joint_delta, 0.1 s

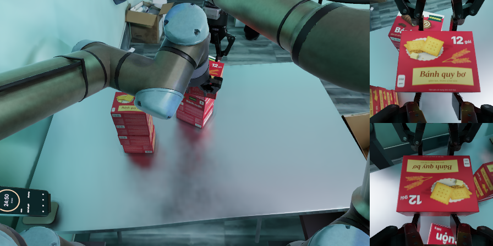R joints -61 -114 -73 -102 107 44, 531 -65 344, -40 12 -91, 29 96 0, 48. L joints -116 -85 -118 -43 94 -187, 421 -30 340, 40 -12 -91, -29 -96 0, 48. Camera -111 8 884, 61 -1 -79, 0 -100 0

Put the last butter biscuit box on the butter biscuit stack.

R514491508501502505501 L516516484506497506499
